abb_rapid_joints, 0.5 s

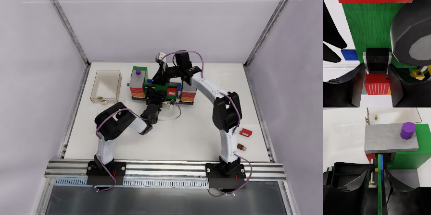R joints 28 121 105 -15 -53 -22, 424 68 213, 7 95 -30, 99 -9 -5, 26. L joints -46 114 41 72 -41 89, 404 89 143, 100 -9 0, 0 -1 -100, 39. Camera -173 12 956, 50 1 -87, 2 -100 -1
T_ROB_R: MoveAbsJ [28.4,120.9,105.0,-14.8,-53.3,-22.2], vmax, fine, tool0;
T_ROB_R: g_MoveTo 26.1;
T_ROB_L: MoveAbsJ [-46.1,113.8,41.4,72.0,-40.6,89.1], vmax, fine, tool0;
T_ROB_L: g_MoveTo 39.5;

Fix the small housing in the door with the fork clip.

T_ROB_R: MoveAbsJ [28.6,120.7,105.3,-11.2,-53.5,-21.7], vmax, fine, tool0;
T_ROB_R: g_MoveTo 26.5;
T_ROB_L: MoveAbsJ [-45.5,113.8,41.6,72.0,-39.4,89.4], vmax, fine, tool0;
T_ROB_L: g_MoveTo 0.0;
